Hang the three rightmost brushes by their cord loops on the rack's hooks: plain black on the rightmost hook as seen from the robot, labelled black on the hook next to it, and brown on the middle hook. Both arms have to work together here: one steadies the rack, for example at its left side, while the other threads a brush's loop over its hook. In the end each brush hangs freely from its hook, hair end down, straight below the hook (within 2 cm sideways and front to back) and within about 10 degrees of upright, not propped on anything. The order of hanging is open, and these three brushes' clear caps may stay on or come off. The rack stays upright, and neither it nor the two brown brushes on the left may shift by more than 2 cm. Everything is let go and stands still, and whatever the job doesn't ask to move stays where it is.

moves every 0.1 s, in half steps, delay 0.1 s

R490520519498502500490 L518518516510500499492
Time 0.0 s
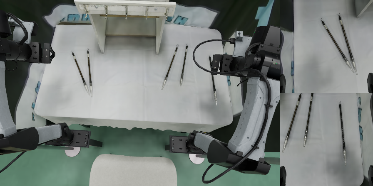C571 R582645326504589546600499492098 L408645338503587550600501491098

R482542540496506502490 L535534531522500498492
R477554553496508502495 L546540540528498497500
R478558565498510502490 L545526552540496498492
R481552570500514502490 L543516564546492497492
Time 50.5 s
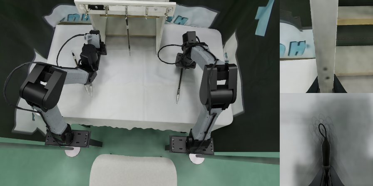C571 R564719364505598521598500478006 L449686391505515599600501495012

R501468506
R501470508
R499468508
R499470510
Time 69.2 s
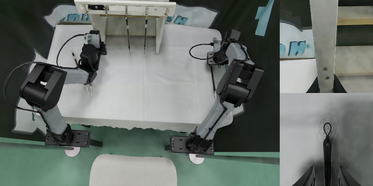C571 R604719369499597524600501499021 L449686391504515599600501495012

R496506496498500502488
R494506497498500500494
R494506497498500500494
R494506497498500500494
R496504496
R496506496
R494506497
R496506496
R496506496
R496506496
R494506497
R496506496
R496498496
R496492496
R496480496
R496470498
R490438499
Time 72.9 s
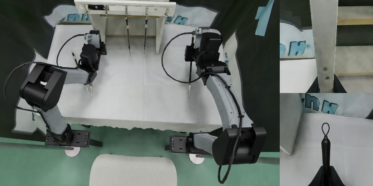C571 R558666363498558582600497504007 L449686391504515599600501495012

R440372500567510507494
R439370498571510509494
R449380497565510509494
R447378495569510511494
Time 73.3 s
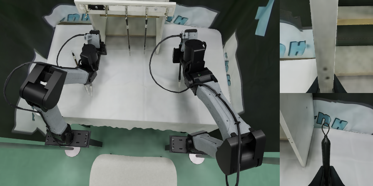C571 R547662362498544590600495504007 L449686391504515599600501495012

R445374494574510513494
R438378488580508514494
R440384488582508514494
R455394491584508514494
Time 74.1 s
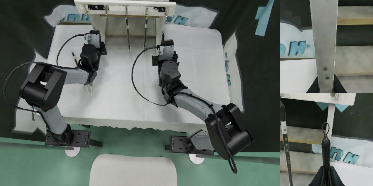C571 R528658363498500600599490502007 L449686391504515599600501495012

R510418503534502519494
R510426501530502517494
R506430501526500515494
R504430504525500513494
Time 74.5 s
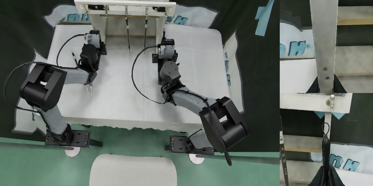C571 R529657365500494600600492499007 L449686391504515599600501495012

R507430505524500514494
R505434508524500514494
R503436508522498514494
R500436502521498512494
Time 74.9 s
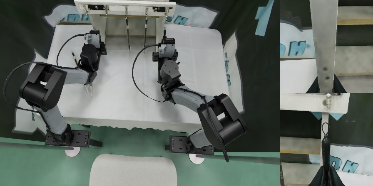C571 R530657367502492600600493498007 L449686391504515599600501495012

R500438498519496512494
R497438494519496512494
R497438494519496512494
R499438494519496512494
R499438494519496512494
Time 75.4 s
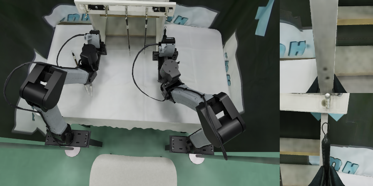C571 R530657368502491600600493498007 L449686391504515599600501495012

R499440494519498510494
R499446494515498511494
R501460494511498507494
R501474494507498505494
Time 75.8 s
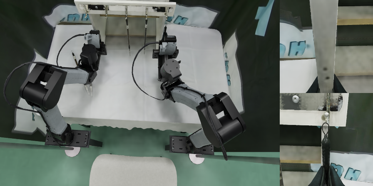C571 R529651368501485599600497499007 L449686391504515599600501495012

R502486496
hold
hold
R500504500
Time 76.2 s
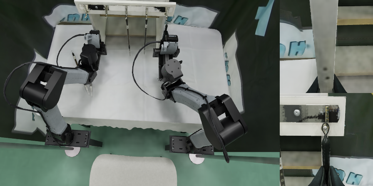C571 R529649367501483599600499499007 L449686391504515599600501495012

R500504500
R500504500
R500504500
R500504500
R500504500
R500504500
R500504500
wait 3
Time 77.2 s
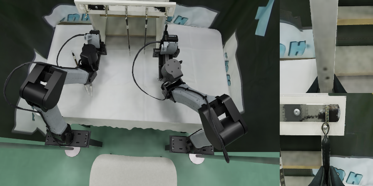C571 R529649367501483599600499499007 L449686391504515599600501495012

R500504504
R501504510500502498494
R499506514
R500508518
R498512516
R497518514
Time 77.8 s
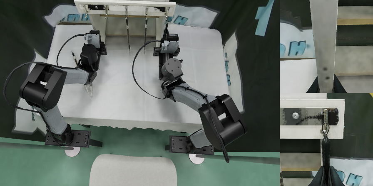C571 R530648368501482598600499499007 L449686391504515599600501495012

R497516510
R497512510
R497514510
R497512508
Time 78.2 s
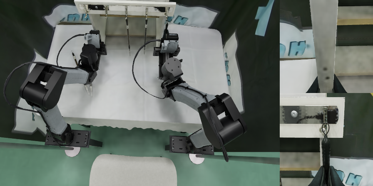C571 R530649369502483599600499498007 L449686391504515599600501495012

R497512506
R496504502
R499498506500502500494
R499496508
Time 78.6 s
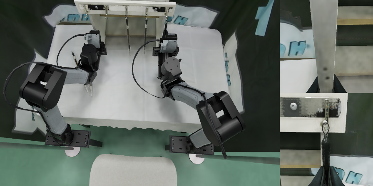C571 R529651370501484599600498498007 L449686391504515599600501495012

R501496512
R501504512
R503508514
R502512516498504498494
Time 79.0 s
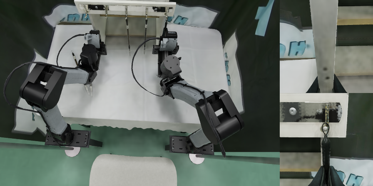C571 R529649371502483599600499498007 L449686391504515599600501495012

R501510512
R501510514
R503508514
R505504512
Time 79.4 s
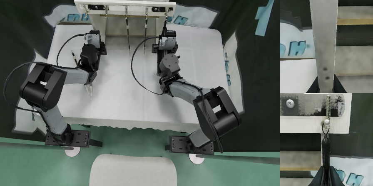C571 R529651374503484599600498497007 L449686391504515599600501495012

R503506512498504498494
R501506512
R501504510
R503508508
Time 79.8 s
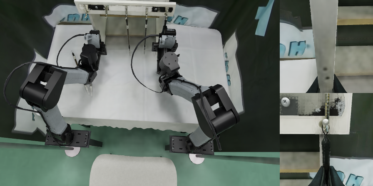C571 R529651376504484599600498496007 L449686391504515599600501495012

R502506502
R502506502
R502506502
R502504502
R502504502
R502504502
R500506500
R500506500
R500506500
R500504500
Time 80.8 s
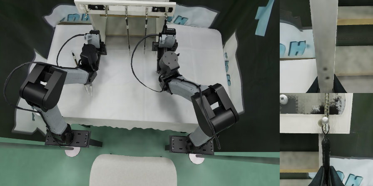C571 R530652376504484599600498496007 L449686391504515599600501495012

hold
hold
hold
hold
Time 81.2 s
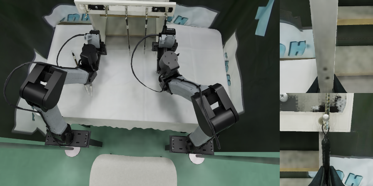C571 R530652376504485599600497496007 L449686391504515599600501495012

R498500500500500500524
R500500500500500500524
R500500500500500500518
hold
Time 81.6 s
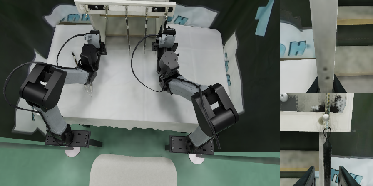C571 R530652376504485599600497496030 L449686391504515599600501495012

hold
hold
R498500480494500501500
R498502460488500501500
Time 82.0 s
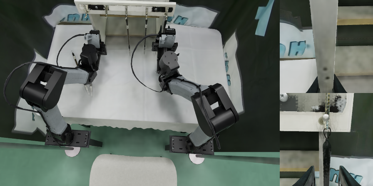C571 R530652376504485599600497495030 L449686391504515599600501495012

R501500432482500502500 L502500500500502498534
R501496407478500504500 L502500500500502498534
R502498419480500504500 L502500498500502500521
R504510421474502503500 L499498488
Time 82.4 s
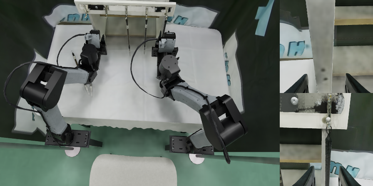C571 R528649365503492600600497497030 L450686391505515599600501495045

R506528419468504501500 L498498482
R505536435472504499500 L498500482
R508532443476504500500 L494500458
R512536457478506498500 L492494441
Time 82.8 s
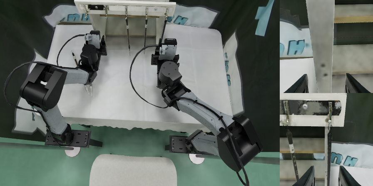C571 R528648357503501600600498497030 L450687390505516599600501494045

R510536457480504498500 L495486432
R510526463486502499500 L497468450510498495500
R511520473490502501500 L496464460512496495500
R510518479492502501500 L492472463510494495500
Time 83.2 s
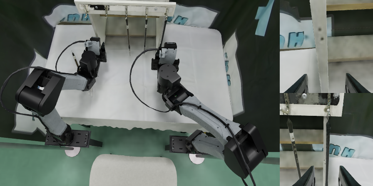C571 R528651352504508600600496497030 L450689382507518598600502492045

R506516483494502503500 L490478461508496495500
R506512483 L490476465508496495500
R506508483 L491474469508496495500
R506504483 L493474471508496495500
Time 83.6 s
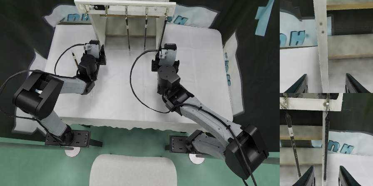C571 R528652351504511599600496496030 L449689378507518598600502493045

R506506483 L493478471508496495500
R507506485 L491480471508496495500
R507506485498502502500 L492480477508496495500
R507506487 L492478481508496495500
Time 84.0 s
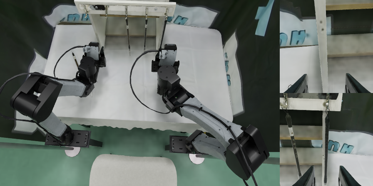C571 R528652351505511599600496496030 L449689375507518598600502492045

R507504487 L493476487508496495500
R507504489 L493478487508496497500
R503504494 L493480487508496497500
R500504498 L493482487506496497500
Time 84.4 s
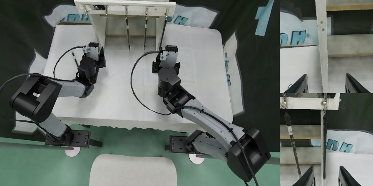C571 R529652349505511599600497495030 L449688374507517598600502493045

L495484490506496497500
L496486496
L498496498
hold
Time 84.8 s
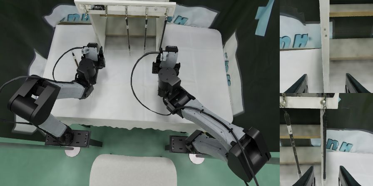C571 R529653349505511599600497495030 L449685373505514599600501495045

hold
hold
hold
hold
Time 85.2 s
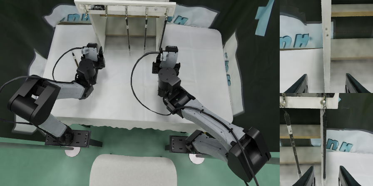C571 R529653349505511599600497495030 L448686373505514599600501495045

hold
hold
hold
hold
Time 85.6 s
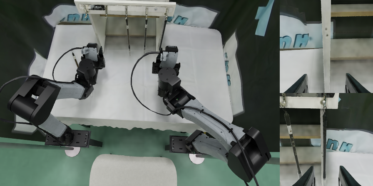C571 R529653349505511599600497495030 L448686373505514599600501495045

hold
hold
hold
hold
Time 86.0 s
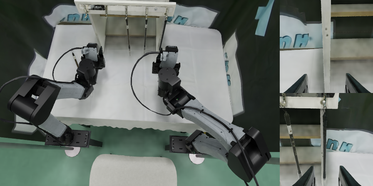C571 R529653349505511599600497495030 L448686373505514599600501495045

hold
hold
hold
hold
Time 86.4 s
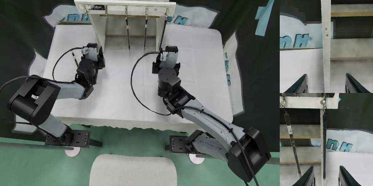C571 R529653349505511599600497495030 L448686373505514599600501495045

done
